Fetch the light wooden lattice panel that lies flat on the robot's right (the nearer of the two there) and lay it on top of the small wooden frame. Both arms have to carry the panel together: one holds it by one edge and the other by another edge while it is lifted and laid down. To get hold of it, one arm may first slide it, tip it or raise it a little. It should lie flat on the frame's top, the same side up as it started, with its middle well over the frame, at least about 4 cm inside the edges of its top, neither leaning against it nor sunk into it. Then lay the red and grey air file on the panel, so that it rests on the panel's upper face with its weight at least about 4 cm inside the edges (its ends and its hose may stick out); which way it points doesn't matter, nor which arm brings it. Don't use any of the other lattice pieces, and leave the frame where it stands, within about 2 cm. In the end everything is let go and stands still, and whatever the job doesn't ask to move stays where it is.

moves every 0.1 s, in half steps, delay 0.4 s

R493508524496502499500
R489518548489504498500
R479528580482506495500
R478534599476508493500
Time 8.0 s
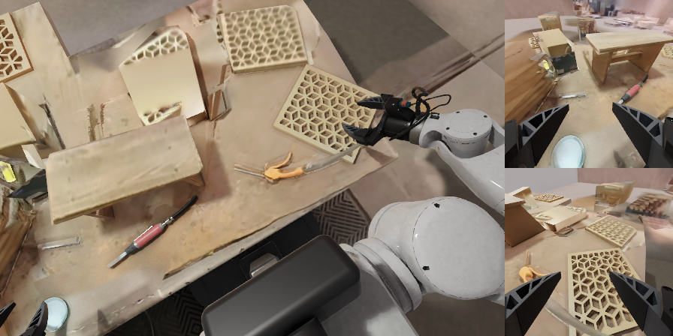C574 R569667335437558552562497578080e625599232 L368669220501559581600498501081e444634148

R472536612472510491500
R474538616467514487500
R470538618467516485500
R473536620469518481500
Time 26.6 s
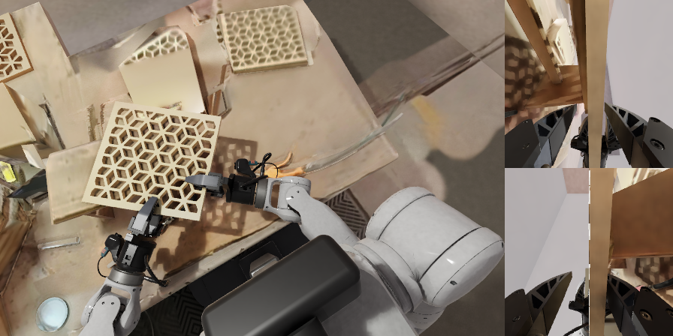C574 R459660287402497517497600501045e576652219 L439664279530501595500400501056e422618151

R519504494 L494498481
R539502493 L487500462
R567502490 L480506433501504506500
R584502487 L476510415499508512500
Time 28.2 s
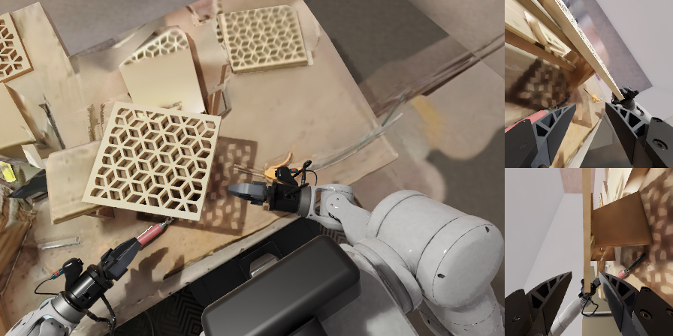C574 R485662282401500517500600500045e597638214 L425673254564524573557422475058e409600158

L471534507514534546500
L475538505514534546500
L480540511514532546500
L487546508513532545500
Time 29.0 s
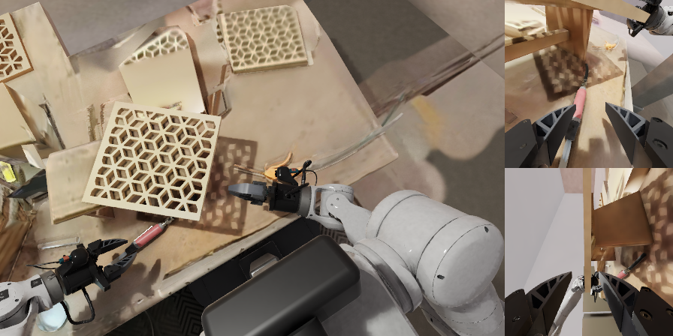C574 R485662282401500517500600500045e598637216 L414692250563564544570477433058e405604165

L515516510503508509500
L508504506
hold
hold
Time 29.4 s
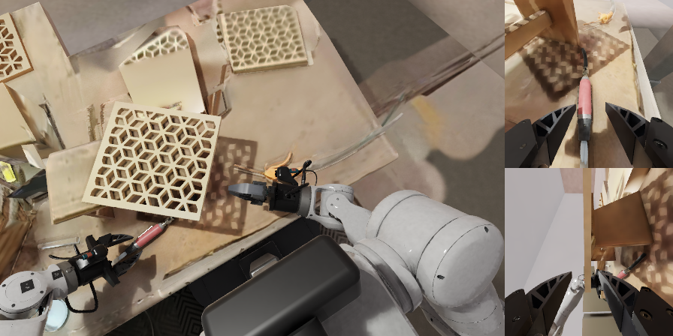C574 R485662282401500517500600500045e598637216 L415700252553575539561498421058e406607165

hold
hold
hold
hold
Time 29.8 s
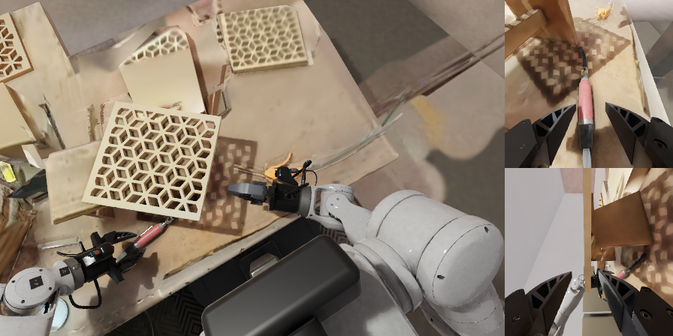C574 R485662282401500517500600500045e598637216 L416701253552576538559500419058e407610166

hold
L506520516499496502500
L512540532499492502500
L524542539501494498500
L526538533
L516520519
L506506509
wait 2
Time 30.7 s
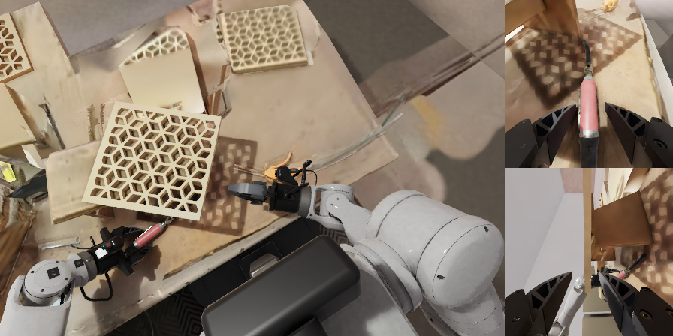C574 R485662282401500517500600500045e598637216 L419709258550577539562500421058e409618167

hold
hold
L500500500500500500460
L500500500500500500460
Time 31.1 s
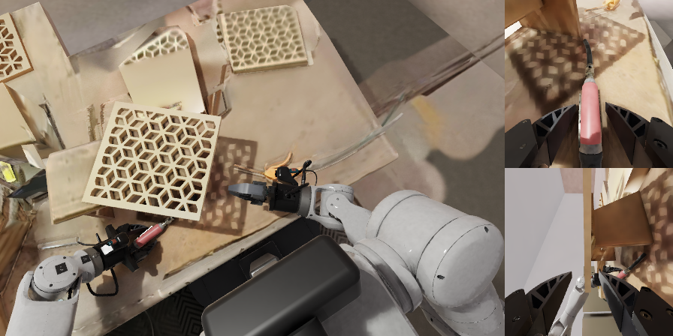C574 R485662282401500517500600500045e598637216 L420710260551577540562500421058e410621168

L500500500500500500464
L500500500500500500483
L500500500500500500483
L500500500500500500483
hold
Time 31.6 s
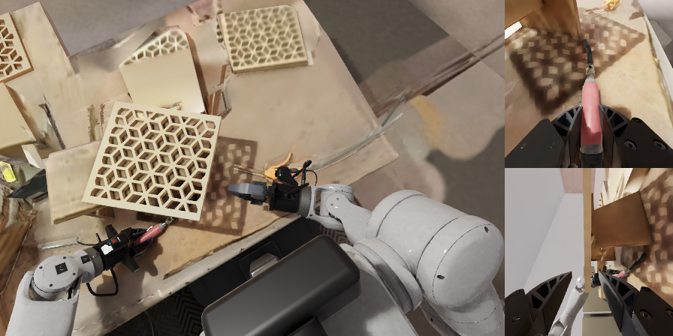C574 R485662282401500517500600500045e598637216 L420710260551577540562500421027e410621168

hold
L501476498
L501452498
L506422492507518505490
L511410481510534510490
L519402472512544511490
L525400467511548512490
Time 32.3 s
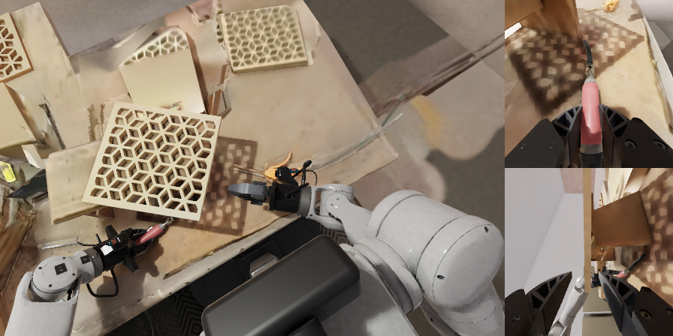C574 R485662282401500517500600500045e598637216 L421708259551577539562499422027e409618168

L531400468508550513490
L534402468505552513490
L535398485502548511490e499376548
L533390508500542510490e506420533
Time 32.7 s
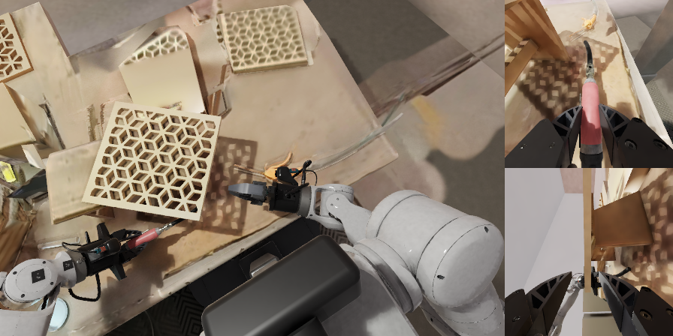C574 R485662282401500517500600500045e598637216 L424690256555576534542509410027e404601167

L535392544497534505490
L536400564492526502490
L530422586488514497490
L524440599482506495490
